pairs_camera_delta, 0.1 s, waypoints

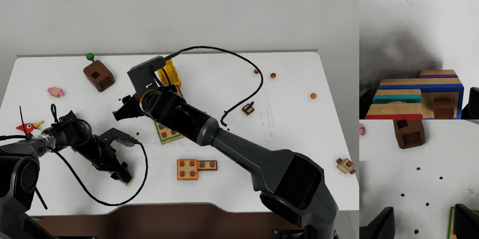R -113 -59 715, -43 -21 88, 84 -45 30, 45. L -186 165 834, 39 62 68, 73 24 -63, 77. Camera 850, -1 -44 -90

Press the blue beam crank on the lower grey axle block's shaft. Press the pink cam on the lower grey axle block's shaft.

R: position x=+0 y=+0 z=-1 rotation rx=-0.3 ry=-0.3 rz=+0.2 grip=+1 | L: position x=-10 y=-18 z=-13 rotation rx=+0.1 ry=-0.3 rz=-0.2 grip=+1
